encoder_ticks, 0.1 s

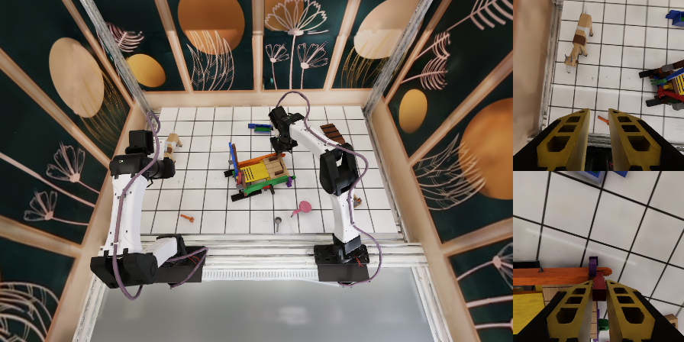R joints 28 124 106 -58 5 9, 432 -100 90, 26 4 -97, 29 -96 4, 13. L joints 5 63 70 -69 0 0, 248 327 237, 48 4 -88, 8 -100 0, 21. Camera -182 3 951, 51 1 -86, -1 -100 -1
2372,3454,3256,1389,2103,2151,13,2110,2760,2846,1265,2052,2051,21

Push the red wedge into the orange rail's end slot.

2362,3455,3241,1406,2075,2141,0,2110,2760,2846,1265,2052,2051,20
